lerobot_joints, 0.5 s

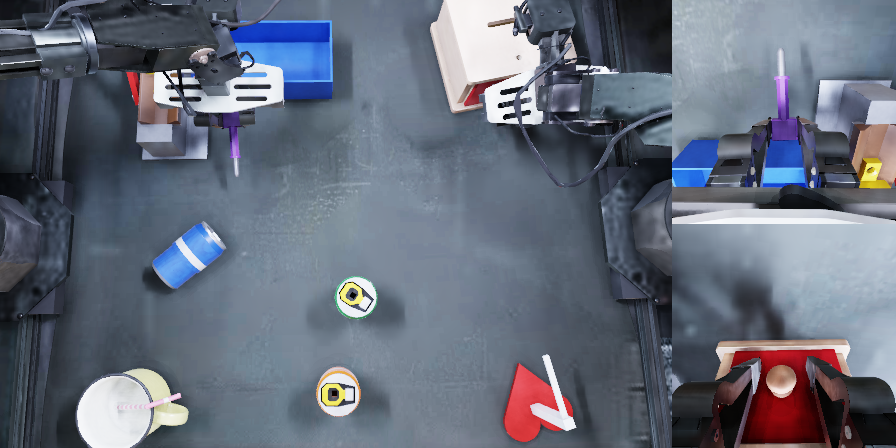R joints -29 -9 54 -36 33 81, 191 -252 49, 41 7 -91, -16 99 0, 39. L joints 26 12 20 3 58 -67, 161 139 67, 4 3 -100, 0 100 3, 23. Camera -108 3 744, 18 0 -98, -2 -100 0
{"right_j1.pos": -28.8, "right_j2.pos": -8.6, "right_j3.pos": 54.3, "right_j4.pos": -35.8, "right_j5.pos": 32.6, "right_j6.pos": 81.2, "right_grip.pos": 62, "left_j1.pos": 25.9, "left_j2.pos": 11.6, "left_j3.pos": 20.4, "left_j4.pos": 3.4, "left_j5.pos": 58.3, "left_j6.pos": -66.8, "left_grip.pos": 37}

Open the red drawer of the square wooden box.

{"right_j1.pos": -28.8, "right_j2.pos": -8.6, "right_j3.pos": 54.3, "right_j4.pos": -35.8, "right_j5.pos": 32.6, "right_j6.pos": 81.2, "right_grip.pos": 64, "left_j1.pos": 29.9, "left_j2.pos": 17.4, "left_j3.pos": 15.5, "left_j4.pos": -6.4, "left_j5.pos": 60.3, "left_j6.pos": -58.1, "left_grip.pos": 0}
